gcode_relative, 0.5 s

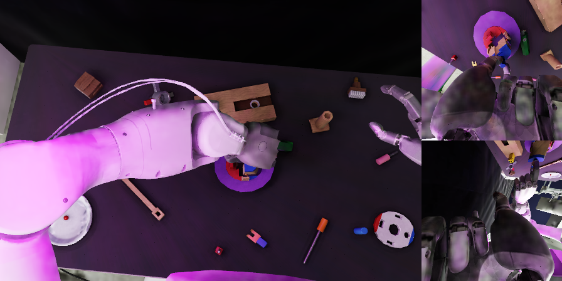R 501 -242 318, 60 61 -53, -64 -4 -77, 62, tips -55 -60 201, -52 -135 202, -24 -78 97, -4 -79 90, 16 -86 80. L 423 -27 137, 15 0 -99, 16 -99 2, 11, tips -40 90 190, -40 109 191, -24 82 99, -5 83 92, 16 87 82. Camera 238 50 953, 26 3 -97, 11 -99 0

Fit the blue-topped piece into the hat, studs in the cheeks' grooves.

T1 G91 G1 X0.0 Y0.0 Z0.0 A0.0 B0.0 C0.0 S65.1
T2 G91 G1 X0.2 Y0.0 Z-7.2 A0.0 B0.0 C0.0 S0.0
